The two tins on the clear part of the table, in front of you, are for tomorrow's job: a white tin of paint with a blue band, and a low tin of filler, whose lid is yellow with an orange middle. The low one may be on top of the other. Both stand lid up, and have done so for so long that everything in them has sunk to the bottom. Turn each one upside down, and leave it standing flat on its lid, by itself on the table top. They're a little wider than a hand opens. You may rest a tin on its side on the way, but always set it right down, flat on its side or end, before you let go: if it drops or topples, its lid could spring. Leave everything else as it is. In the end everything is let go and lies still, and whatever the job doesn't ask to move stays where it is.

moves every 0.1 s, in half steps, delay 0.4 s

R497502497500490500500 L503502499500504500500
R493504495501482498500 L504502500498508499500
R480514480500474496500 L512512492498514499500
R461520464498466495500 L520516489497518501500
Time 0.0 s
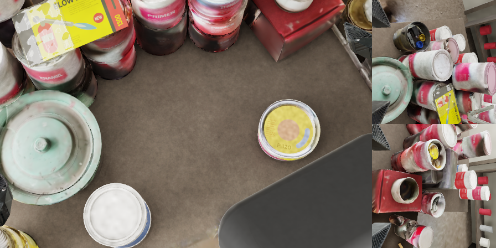C575 R570702356448557563577501563108e618689242 L420703289486560579599502516108e475691182

R452528455497468497500e551468498 L524526484496514500500
R450530454497474497500e543472497 L526524485496512498500
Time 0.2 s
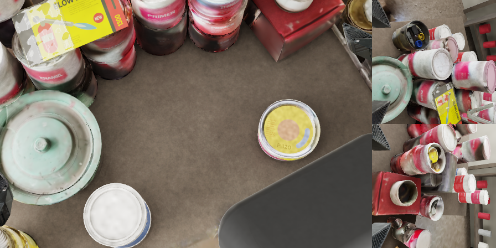C575 R569702356444557560573501568108e620688242 L420704289489560579599502513108e474690181

R453530453498476495500 L528526486496512498500e502476461
R448528453499478497500 L526526485498510499500e502474460
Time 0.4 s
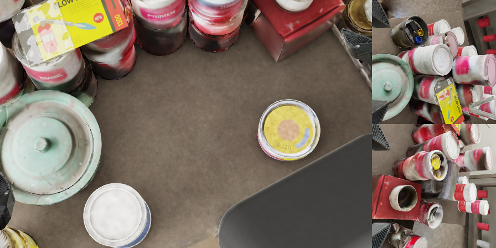C575 R565703353438558553564499577108e624685242 L422705288494560579600502507108e474689179

R448530453499480497500 L525526483497510501500
R446530453497480497500 L527526483498510499500
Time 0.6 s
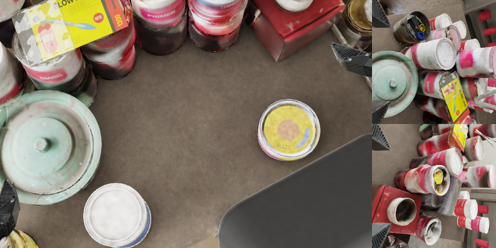C575 R560705348433558546557499582108e628683242 L425707287497561579600502502108e474687176

R467518470498488499500 L517518490498506499500
R467516470498488499500 L519518491496504498500
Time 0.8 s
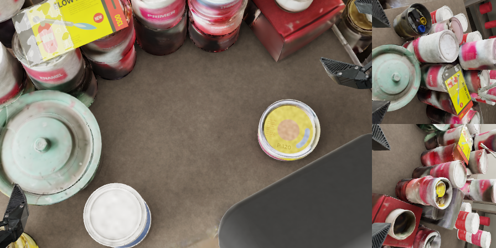C575 R554707344430559541550499587108e631681241 L428709286500561579600502498108e475685172

R458524462499486497500 L526520490498506499500
R446526455499482497500 L530524487498508499500e501474468
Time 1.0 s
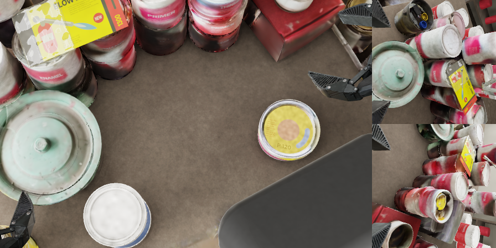C575 R549710339428560536543499590108e632680242 L430711285503562579600503494108e476683169

R465518470498488499500 L517518490e492476473
R466516472500490500500 L518518488498506499500
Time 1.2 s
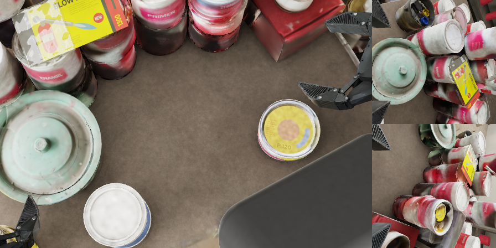C575 R546711337427560533540499592108e633680242 L432713284504563578600502493108e477682168

R456520466501486498500 L524520489500508500500
R444524454499482497500 L531528485498508499500
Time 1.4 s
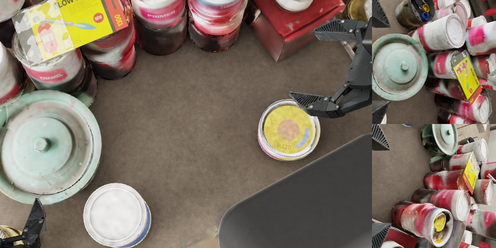C575 R540714332426561528535499594108e633679243 L435715283506562578599502490108e477680166

R464514473501490498500 L520518489
R464514471500490500500 L517518490498504499500e493482482
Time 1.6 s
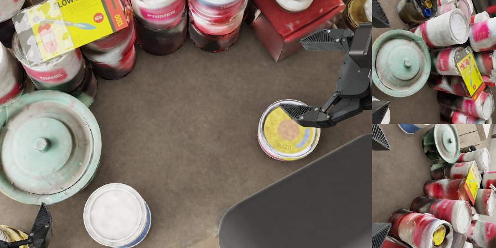C575 R538715330425561526532498595108e634679244 L436716283508563578599503488108e477678163

R455520463501486498500 L523522488498506499500e492478479
R446524455499484497500 L531528485496508498500
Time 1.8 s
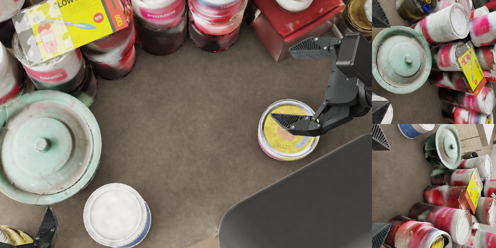C575 R532718326424562521526498597108e634679246 L439718281510563577599503485108e478677162

R466514472500490500500 L519518491
R465514474500490500500 L517516490498506499500
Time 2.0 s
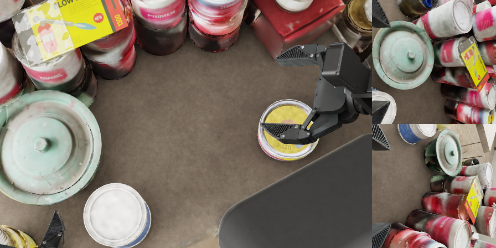C575 R529719323424562519523498597108e634680248 L441719281511563577599503484108e478675160

R456522466501486498500 L523520488500508500500
R445524456499482497500 L531526485498508499500
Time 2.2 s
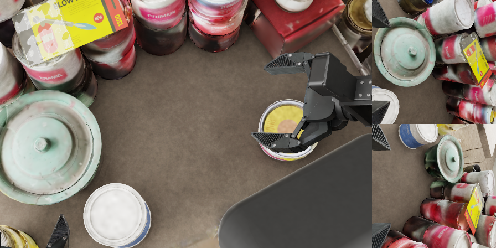C575 R523721318423562515517498598108e634681250 L444722279513563576598502481108e478674158

R465514474500490500500 L520518489e490484487
R465514474500490500500 L519518491498504499500e488484488
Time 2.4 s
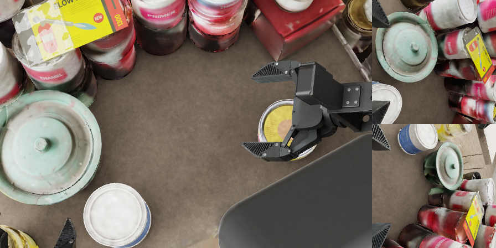C575 R521722316423562513515498599108e633681252 L445723279515564576598502480108e478672157

R456522466501486498500 L524522489498508499500
R445524456499482497500 L530528487498508499500
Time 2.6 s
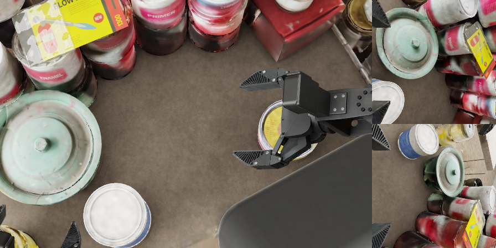C575 R515725312423563507508499600108e632683254 L448725277517564575597502477108e478671156

R465514474501490498500 L517516490
R464514473500488500500 L518518488498506499500
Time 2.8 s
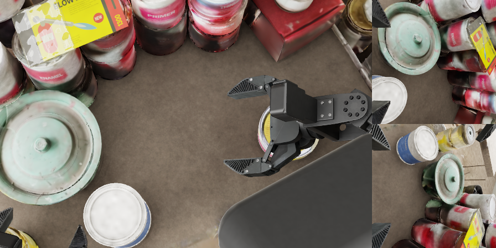C575 R512726309422563505505498600108e630684256 L449727277518564575597502475108e477670155

R455522463500484500500 L523522488498508499500
R445524456501482498500 L530528487496510498500
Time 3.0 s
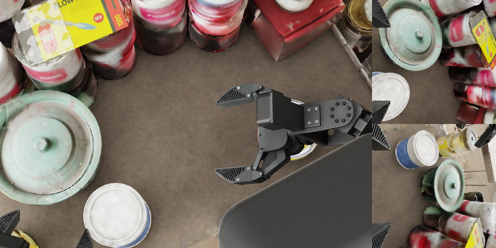C575 R506729304423564500499499600108e628686259 L453729275520564574596502472108e477668154

R464514473501488498500 L519516491498506499500
R464512473500486500500 L519516491498506499500
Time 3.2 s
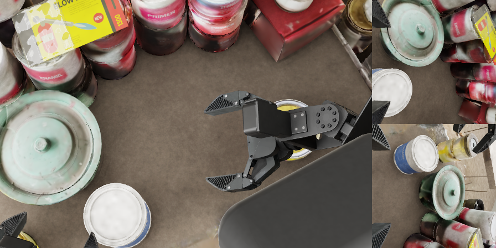C575 R504730303423564498496498600108e626687261 L454730275521564574596502471108e477668153

R456522466501482498500 L524522489497508501500
R448524460499480497500 L528526486497510501500
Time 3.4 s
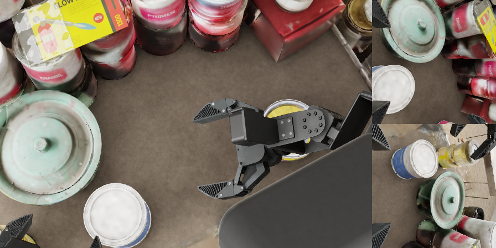C575 R499733298424564493490498599108e623688263 L456733274524565572595501468108e477667153

R465514476500486500500 L519518491498508499500
R471510481500486500500 L515516491498508499500
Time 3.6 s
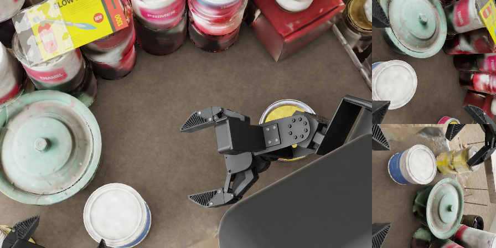C575 R494735295425565488484498599108e619690266 L459735273526565571594501465108e476666153

R473516477501484498500 L514516493500508500500
R469514480501484498500 L514516493500508500500
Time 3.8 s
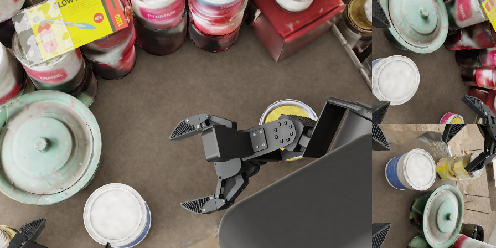C575 R491737291426565484478499598108e617691268 L461736272527566570593501463108e476666152

R476512485501486498500 L513514495498506499500
R481508489503488499500 L511510496498506499500
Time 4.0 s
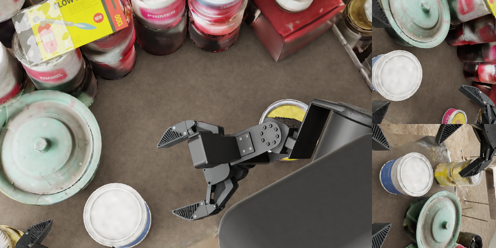C575 R488738289427565480474500597108e614692271 L462738271529566569592501460108e475666152

R486506492500492500500 L508506497
R488506493500490500500 L505506498500504500500
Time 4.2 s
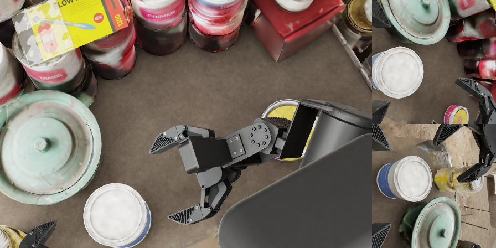C575 R485740286428566476468500595108e611692273 L464740270531566569591501458108e474666152

R490506493501488498500 L505508498500506500500
R492506494501488498500 L503508497497508501500
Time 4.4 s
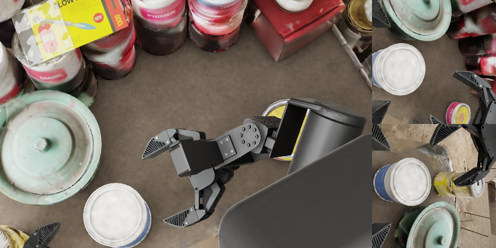C575 R483741285430566474464499593108e609693275 L465741270533566567590500456108e474666152

R491506496500488500500 L503508499497508501500
R492508494501488498500 L504506500500506500500
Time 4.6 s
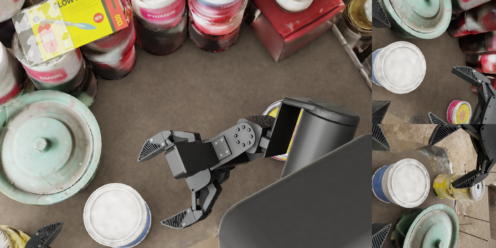C575 R482741284431566471461500592108e608693276 L465741270533566567589500455108e473666153

R492506494501488498500 L504506500500506500500
R494500498500492500500 L503504499
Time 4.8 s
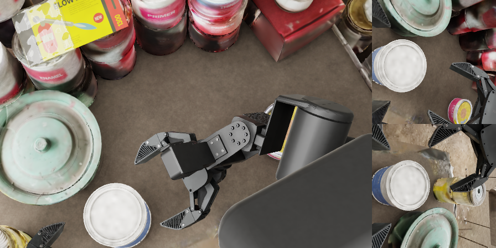C575 R481742284432566468457500590108e606693278 L466742269535567566588500453108e472666153

hold
hold
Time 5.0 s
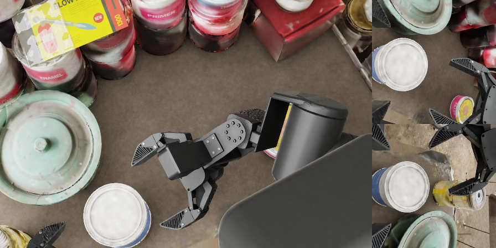C575 R481743283434567465454500589108e605692280 L466742269536567565587500451108e470666153

hold
hold
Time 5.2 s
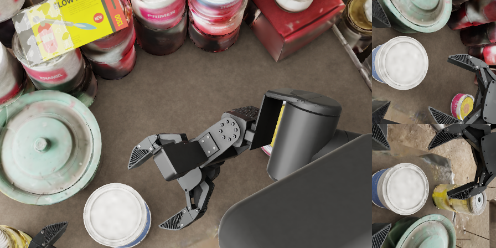C575 R480743283435567463451500587108e604692281 L466743269537567564586500449108e470666154

R491528505 L497528501
R486556507 L493556501
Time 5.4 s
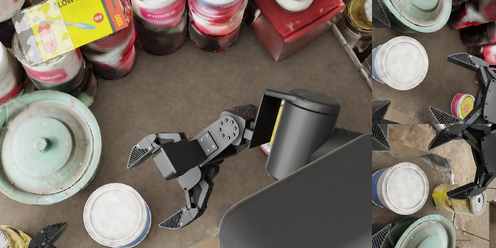C575 R480743283435567463450500587108e604692281 L466743269538567564586500449108e470666154

R490570502 L497570503
R495568496 L502568505
R494556493 L506554507
R495546491 L506542507
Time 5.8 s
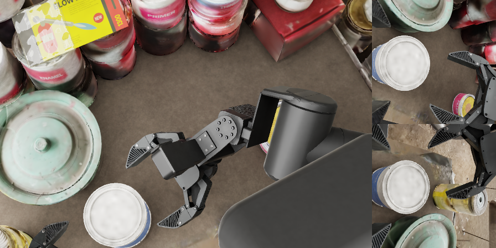C575 R478748284435567463450500587108e602693281 L466748269538567564586500449108e469668155

R494530493500500500486 L506526507500498500485
R497520497500500500486 L504518506500498500485
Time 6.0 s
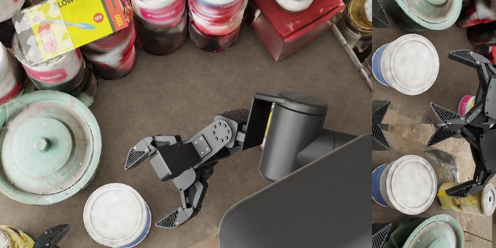C575 R478754283435567463450500587108e601693280 L466755269538567564586500449108e469671158

R496510498500500500468 L504508506501500498468
R496504498500500500474 L503502503501500498475
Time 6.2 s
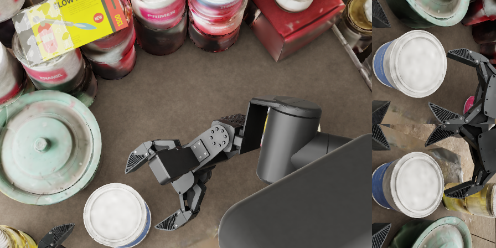C575 R477759282435567463450500587108e599694280 L466760270538567564586500449108e468673159

R496498498502500501483 L503498503500498500484
R496496500502502501490 L509498500501500498491
